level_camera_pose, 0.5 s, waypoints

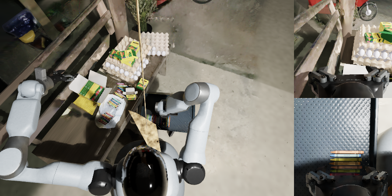R 122 1209 378, 9 100 3, -15 4 -99, 102. L -520 835 599, 26 58 77, 95 -2 -30, 102. Camera 1156, -2 90 43, 100 2 0
R531802345509600503485504401102 L370709400526558577595498470102

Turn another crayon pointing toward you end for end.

R524803346509600503486505401102
